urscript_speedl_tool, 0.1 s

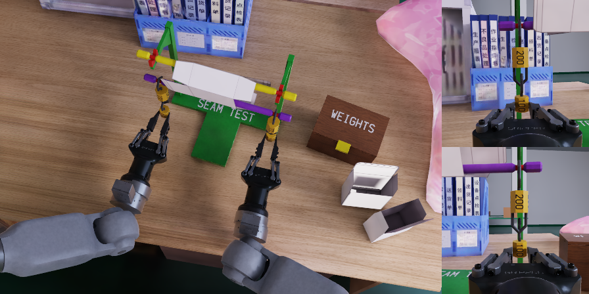R 116 1071 470, 24 -4 97, 97 0 -24, 23. L -139 1071 533, 31 -1 95, 95 1 -31, 23. Camera 1163, 0 92 39, 100 0 0

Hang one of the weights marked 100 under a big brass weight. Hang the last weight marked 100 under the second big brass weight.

speedl(in_tool([-0.003, -0.003, -0.015, 0.00, 0.00, 0.00]), a=5) # right
rq_move(224) # right
speedl(in_tool([-0.002, -0.002, 0.014, 0.00, 0.00, 0.00]), a=5) # left
rq_move(224) # left
